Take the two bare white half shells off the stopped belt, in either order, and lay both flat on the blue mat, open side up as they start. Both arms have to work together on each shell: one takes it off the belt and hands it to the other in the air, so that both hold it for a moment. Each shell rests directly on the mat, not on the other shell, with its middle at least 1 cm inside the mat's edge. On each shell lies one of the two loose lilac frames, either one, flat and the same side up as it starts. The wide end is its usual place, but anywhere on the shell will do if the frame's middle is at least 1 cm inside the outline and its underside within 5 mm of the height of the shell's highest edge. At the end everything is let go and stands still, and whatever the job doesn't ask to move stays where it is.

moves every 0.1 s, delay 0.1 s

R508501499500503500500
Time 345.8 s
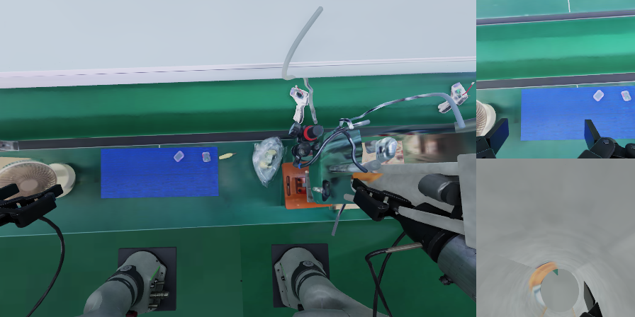C585 R578602246500588547600499502088e564555097 L399604243500590544600501498088e417554095

R516501497501506500500
R535502494502512500500
R546503492502516500500
R560505490503521499500
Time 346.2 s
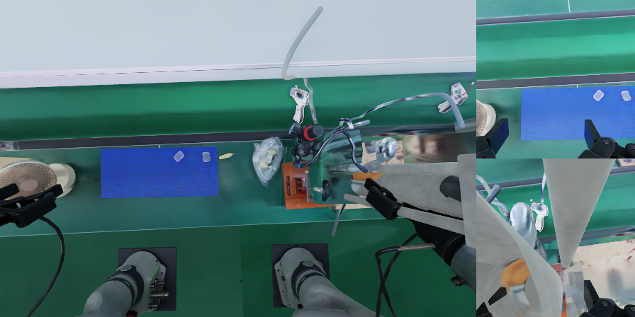C585 R590602244507588548599500485088e558555098 L399604243500590544600501498088e417554095

R566505490503524499500
R571506490503525498500
R570506490502524498500
R567508493502523498500
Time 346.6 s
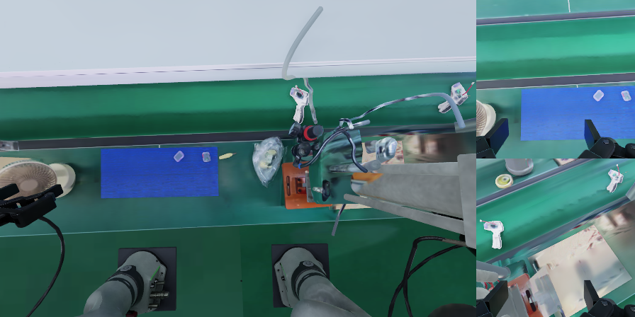C585 R615604240523586546589500455088e548552103 L399604243500590544600501498088e417554095

R567511495502523498500
R565518502501521498500
R563524508500519499500
R559530515500518499500
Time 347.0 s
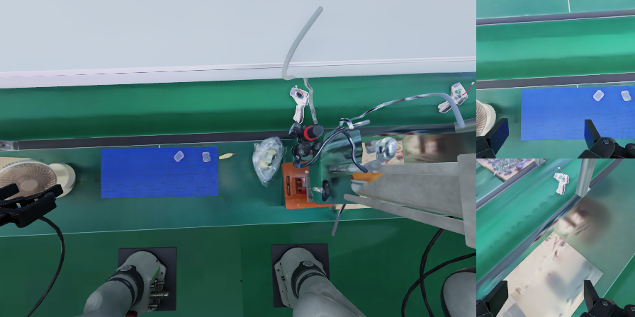C585 R643610238538584538570501428088e546539122 L399604243500590544600501498088e417554095

R559533517500517499500
R557536518500517499500
R558535518499517500500
R558534520499516499500
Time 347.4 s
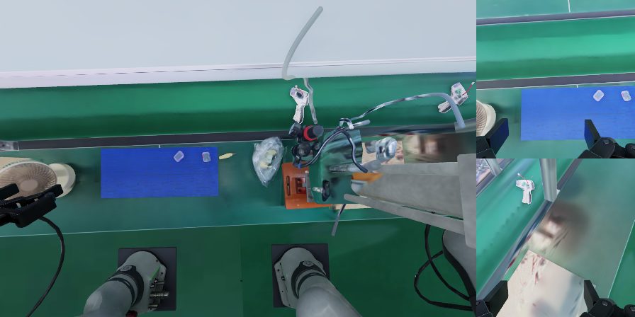C585 R667625244547584527549501413088e561529150 L399604243500590544600501498088e417554095

R557534521500515499500
R550536527500511498500
R544536533500507498500
R535535544501501497500
